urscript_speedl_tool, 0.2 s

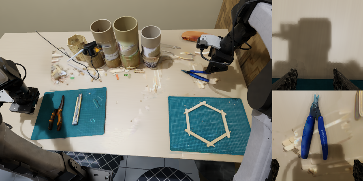R 267 482 399, -24 97 9, 34 0 94, 89. L -485 542 249, -33 94 -3, -5 2 100, 45. Camera 572, -7 86 50, 100 8 0

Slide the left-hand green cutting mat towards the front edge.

speedl(in_tool([0.000, 0.000, 0.000, 0.00, 0.00, 0.00]), a=5) # right
rq_move(10) # right
speedl(in_tool([-0.001, -0.001, 0.017, 0.02, 0.03, -0.03]), a=5) # left
rq_move(133) # left
